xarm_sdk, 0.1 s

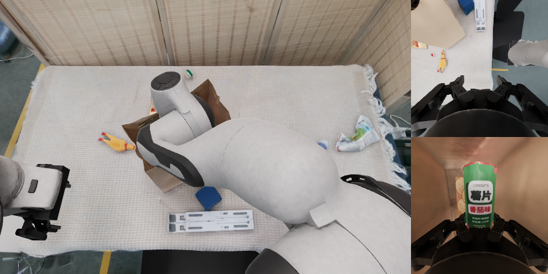R 494 63 86, -15 -9 -98, -83 -52 18, 62. L 280 320 291, -4 -1 -100, -100 -2 4, 85. Camera 216 -14 871, 39 2 -92, 4 -100 -1
right.set_servo_cartesian([494.2, 62.8, 86.1, 169.8, 0.5, -58.0])
right.set_gripper_position(622)
left.set_servo_cartesian([280.0, 320.1, 290.9, 177.9, -0.7, -88.8])
left.set_gripper_position(850)

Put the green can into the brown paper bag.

right.set_servo_cartesian([498.4, 65.9, 83.0, 169.9, 0.4, -58.2])
right.set_gripper_position(222)
